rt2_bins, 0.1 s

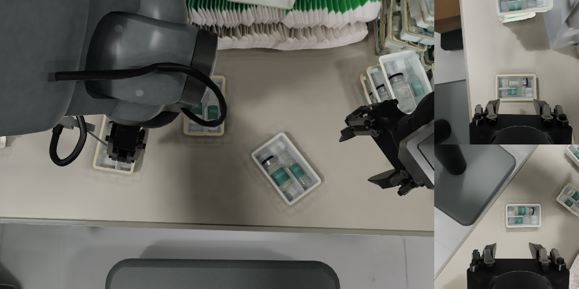R 412 -170 136, 5 17 -98, 80 59 14, 60. L 455 123 106, 4 25 -97, 99 -16 0, 61. Camera 288 -3 714, 23 1 -97, 1 -100 -1

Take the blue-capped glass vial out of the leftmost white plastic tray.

0 128 128 128 128 128 128 84 128 129 124 128 128 128 85
